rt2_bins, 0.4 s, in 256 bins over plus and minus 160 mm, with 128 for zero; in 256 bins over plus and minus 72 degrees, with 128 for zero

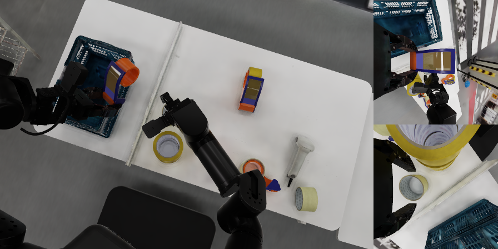R 492 40 34, 15 18 -97, 63 74 24, 99. L 431 215 247, 43 -45 -78, -45 -86 24, 60. Camera 235 -78 1293, 18 4 -98, 30 -96 1

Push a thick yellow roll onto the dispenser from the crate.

0 129 128 151 128 128 128 3 128 128 128 128 128 128 206
